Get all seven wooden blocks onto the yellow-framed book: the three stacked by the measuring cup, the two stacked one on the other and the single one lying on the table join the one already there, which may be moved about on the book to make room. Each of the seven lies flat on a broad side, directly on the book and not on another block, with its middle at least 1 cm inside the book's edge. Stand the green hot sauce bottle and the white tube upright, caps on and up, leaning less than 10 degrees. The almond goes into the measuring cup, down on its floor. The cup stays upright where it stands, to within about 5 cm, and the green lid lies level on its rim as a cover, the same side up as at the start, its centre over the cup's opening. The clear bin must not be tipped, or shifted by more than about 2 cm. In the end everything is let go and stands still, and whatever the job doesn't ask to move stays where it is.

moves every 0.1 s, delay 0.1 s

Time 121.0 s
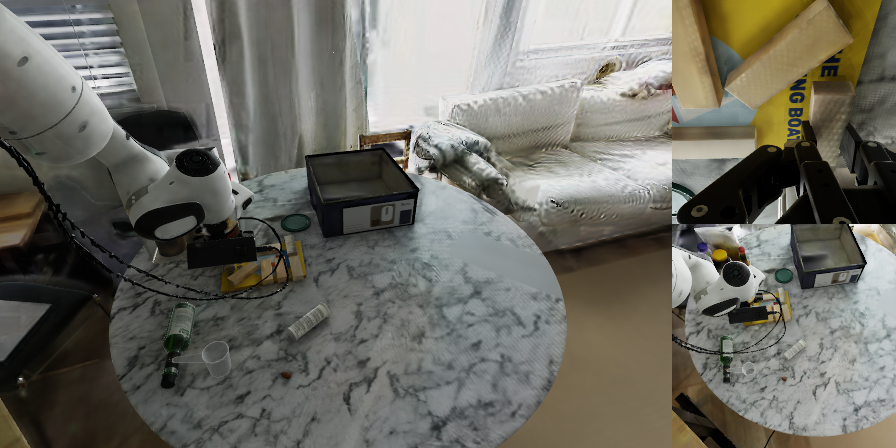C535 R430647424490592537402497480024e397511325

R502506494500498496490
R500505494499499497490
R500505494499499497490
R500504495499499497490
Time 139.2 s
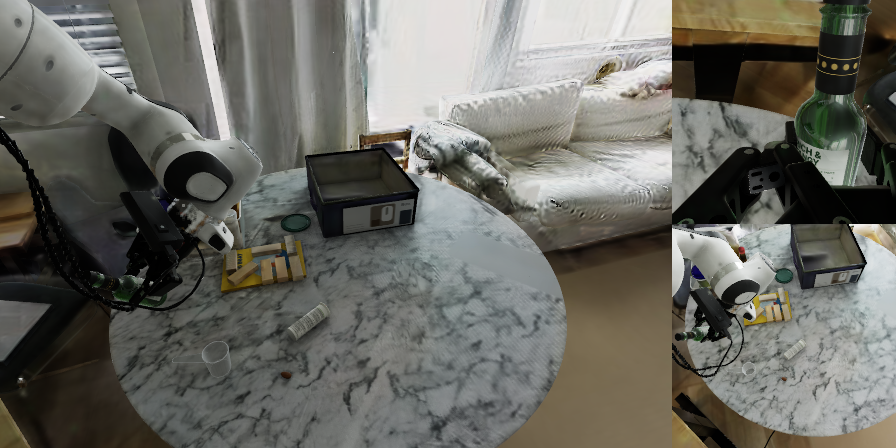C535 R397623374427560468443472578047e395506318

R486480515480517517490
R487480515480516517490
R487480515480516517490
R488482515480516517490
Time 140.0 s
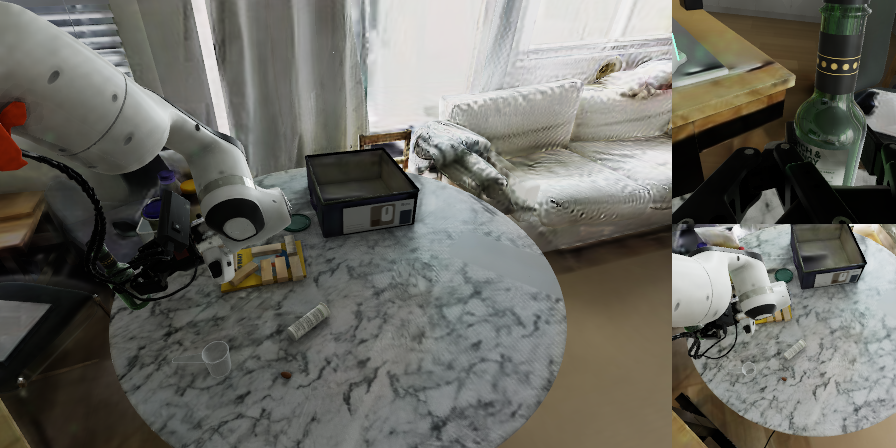C535 R390622379406527481478494597047e408519322

R495508509492506510490
R497503508495503507490
R498503508497502506490
R499503509498501504490
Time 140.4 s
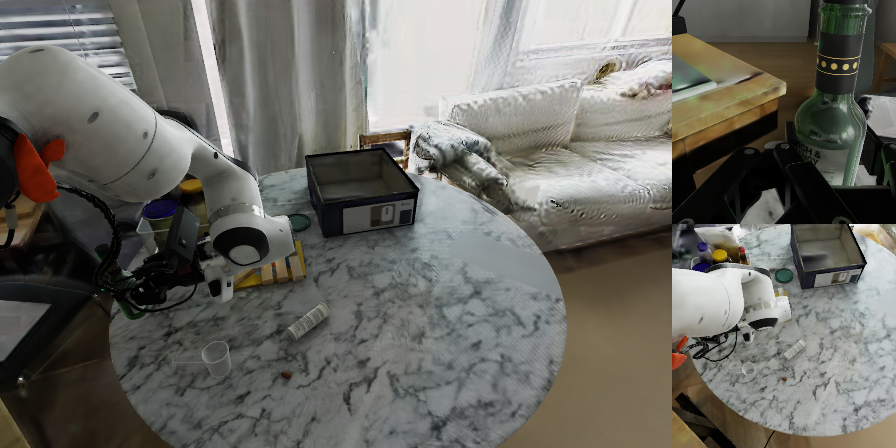C535 R389628380403520484483499599047e411525323

R500502508499501504490
R500502508499501503490
R500502507
R501501507
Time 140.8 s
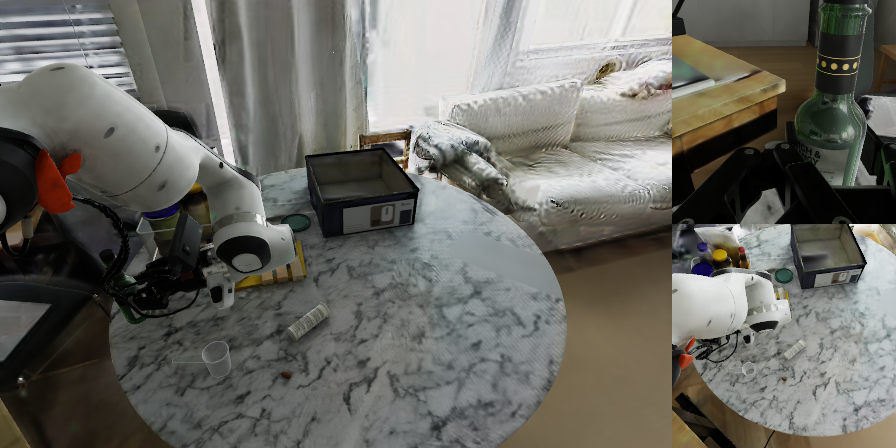C535 R389631380403519484484500599047e413528324

R501501507
R501502506
R500502506
R500501506
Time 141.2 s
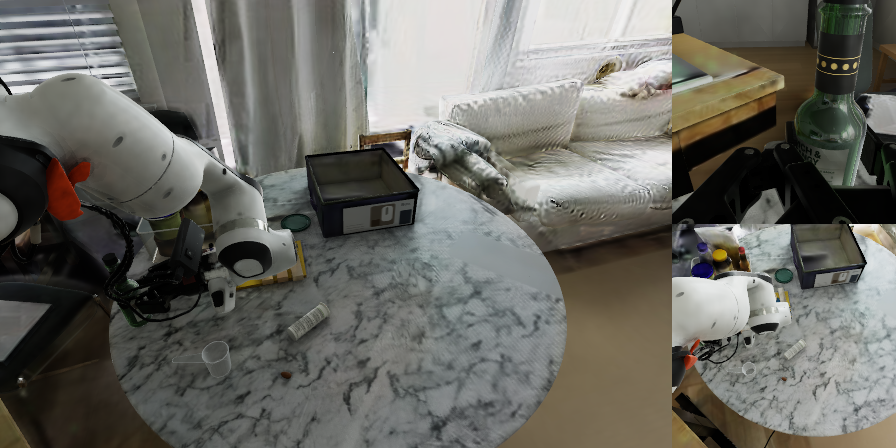C535 R389633380403518484484500599047e413530325

R500499505
R500499505
R500499505
R500499505
R500499505
R501499505
R501499505
R501499504
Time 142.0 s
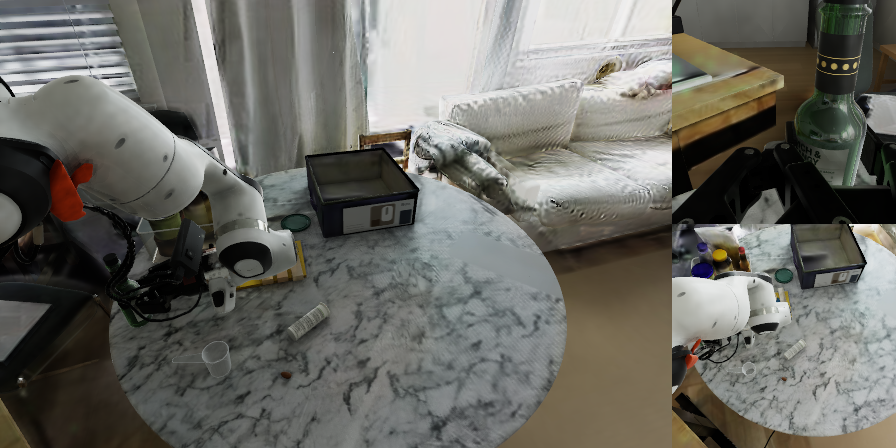C535 R389633381403518484484500599047e413531325

R501499504
R501499503
R501499503
R501499503501501501528
R501499503501501501528
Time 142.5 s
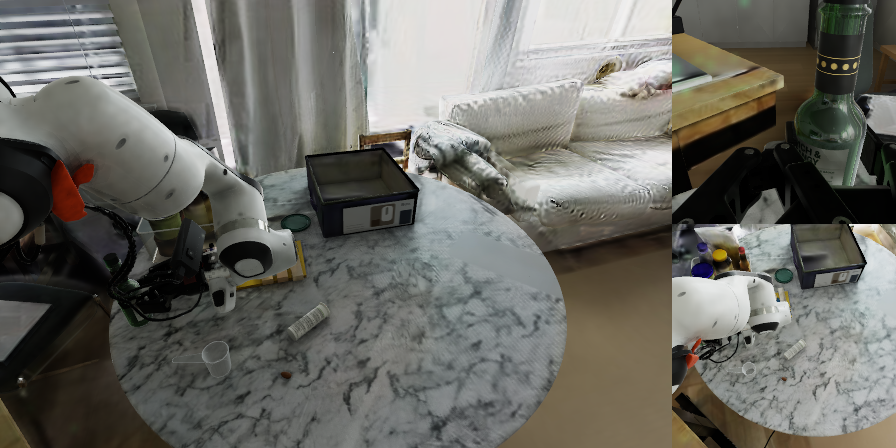C535 R389633381403518484484500599047e413531326

R501499503501501501528
R500498503501501501521
R500497503501500501511
R500496503
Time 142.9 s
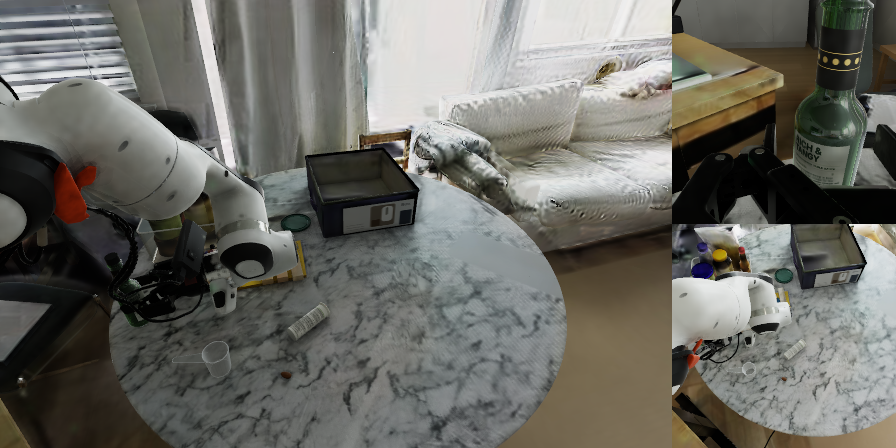C535 R389634381403518484484500599074e414531326

R500496502
R500495502
R500495501
R500495501
R499495500
R499495500
R499496500
R499496499
R499496499
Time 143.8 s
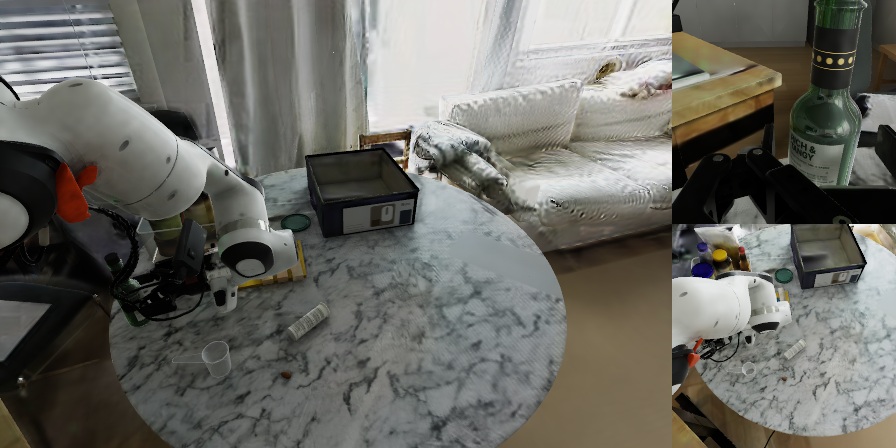C535 R389634382403518484484500599075e413531326

R503486500
R506476500
R516457499500500499500
R525440498499500496500
R539435492498501489500
R550437486496502482500
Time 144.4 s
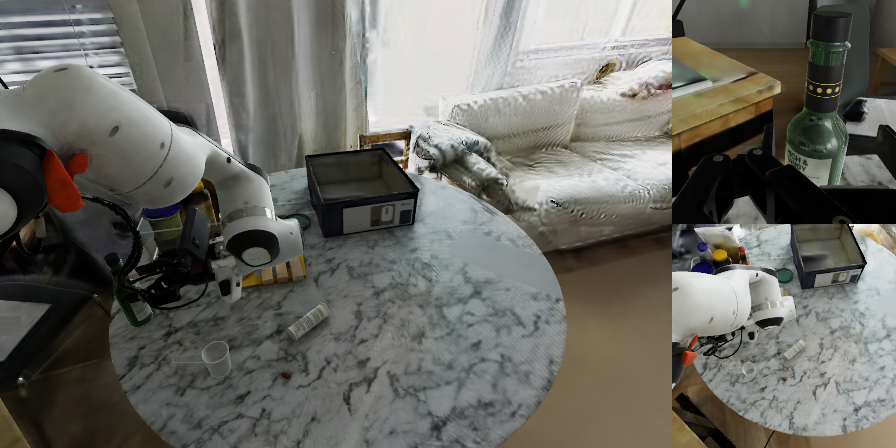C535 R394626383403520484484499599075e412528325

R552453479496503478500
R550469473495503476500
R536483474495502481500
R533497475494503480500
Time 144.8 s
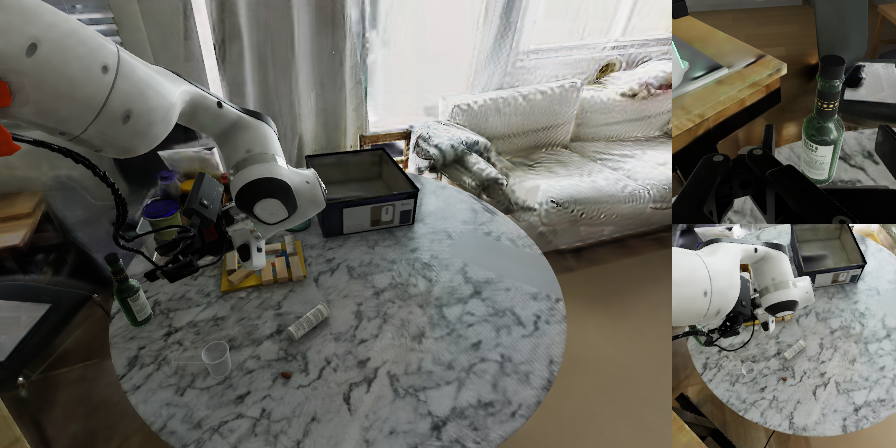C535 R412612379409540487488504599075e405516321

R533507475494504478500
R526510477495503481500
R528510475495504480500
R531511474496504478500
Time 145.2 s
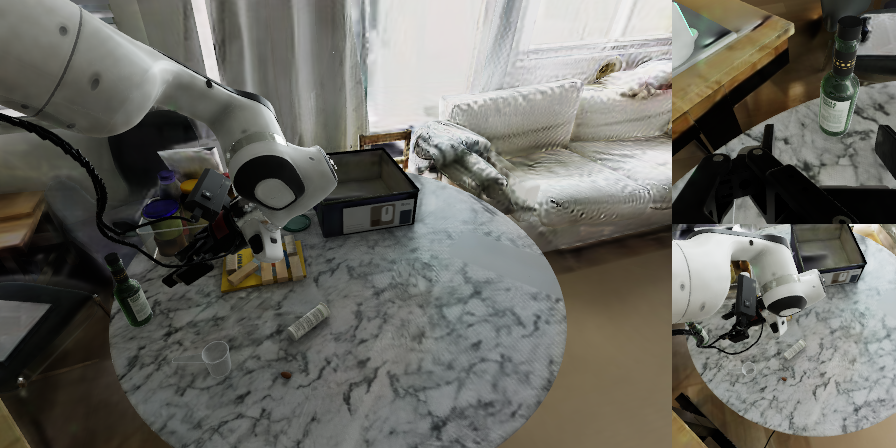C535 R420614375416553488492509599075e402511319

R524509476496503481500
R526508474496504479500
R530509473496505477500
R524508476496504480500
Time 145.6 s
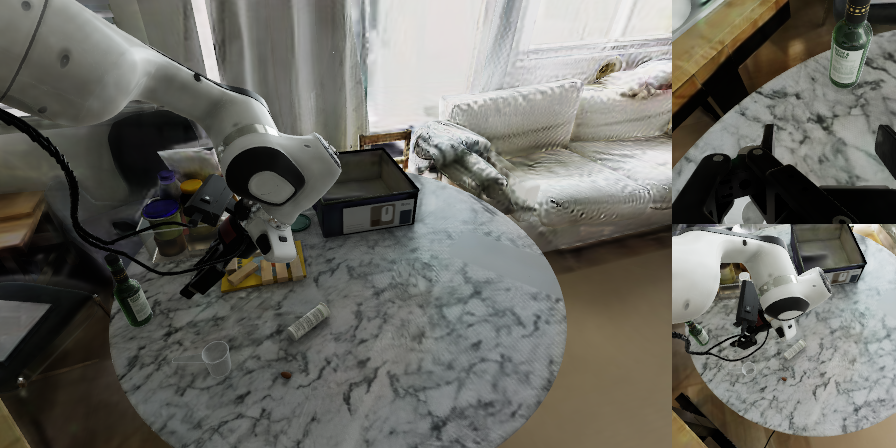C535 R432618370428569491500513599075e398507316

R526508474496505480500
R529510473497506478500
R523509476497505481500
R525509474497505480500
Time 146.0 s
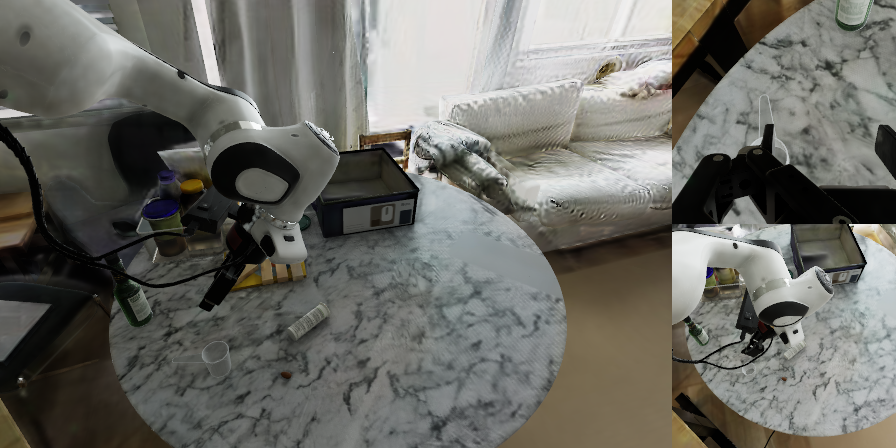C535 R441621365440580493507513599075e395503314

R528509473497506478500
R522508476497505481500
R524508474498506480500
R528509474498506479500
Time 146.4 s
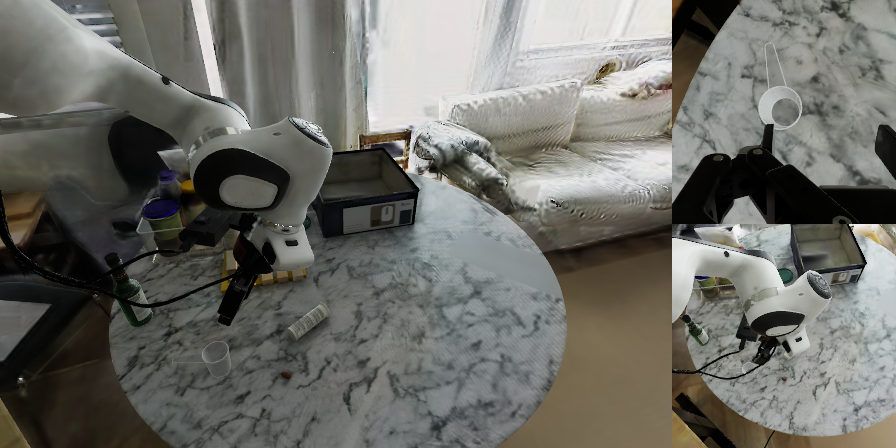C535 R451625360457590496516512598075e391500312

R522507477498505482500
R523508476499506481500
R527509475500507479500
R521507478499506482500
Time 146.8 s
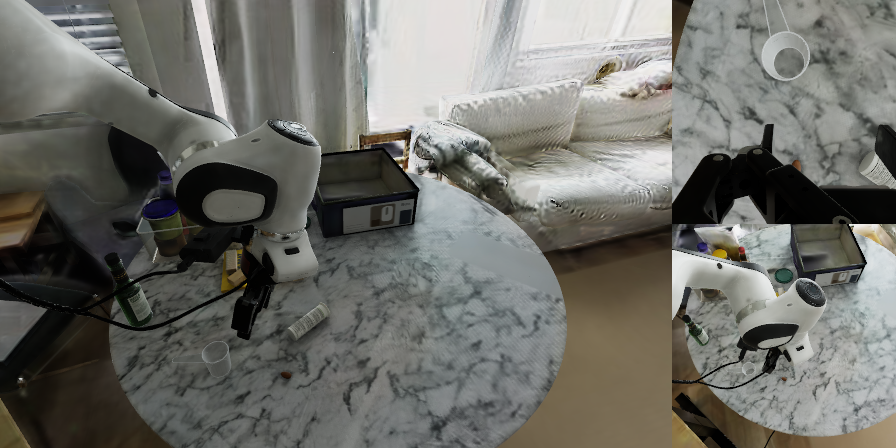C535 R462628355475597499525508597075e388498310

R518511478499505483500
R516514480500505485500
R515516482500504486500
R510514484500504488500
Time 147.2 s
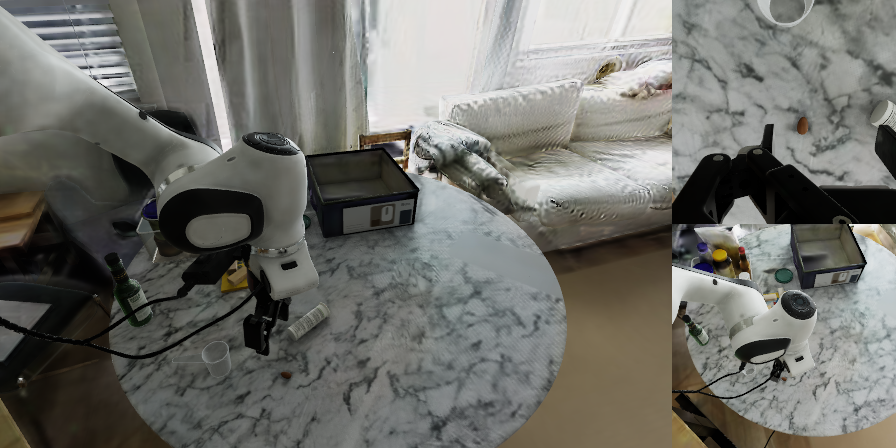C535 R470632350490600501531503595075e387497309

R505515488499502491500
R501515492499501494500
R499516494499501496500
R499516495499501497500
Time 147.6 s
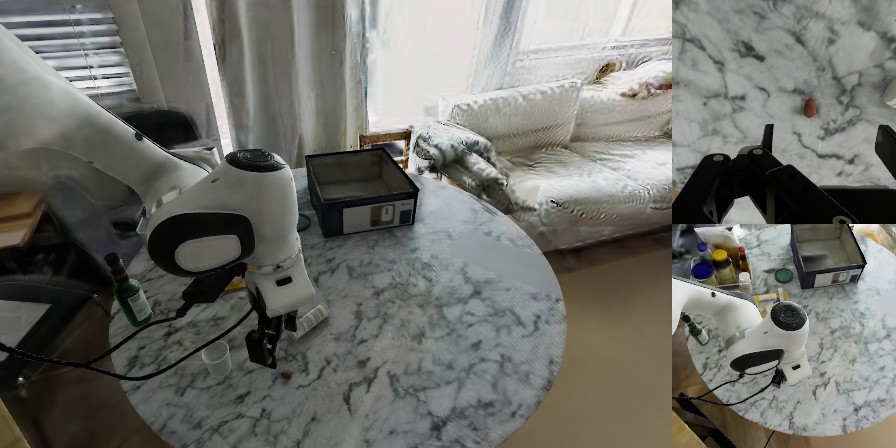C535 R472635348496600501534500594075e388498309

R499515495498500497500
R499514495
R499514495
R498513496499500498500
